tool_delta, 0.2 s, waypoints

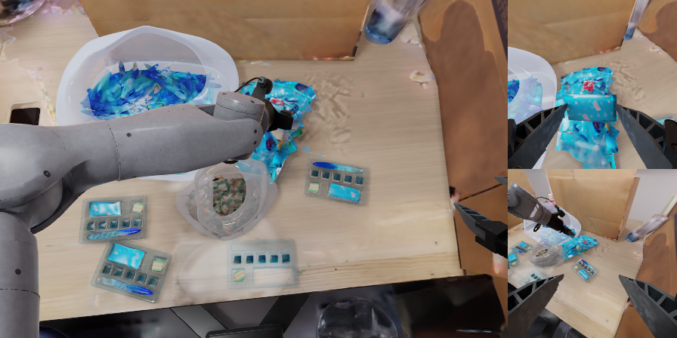R 345 518 193, -39 59 71, 87 -2 49, 82. L 30 694 455, 23 75 62, 95 -2 -32, 72. Camera 848, 0 91 41, 100 0 0

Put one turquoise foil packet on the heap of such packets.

L498488533500504502496
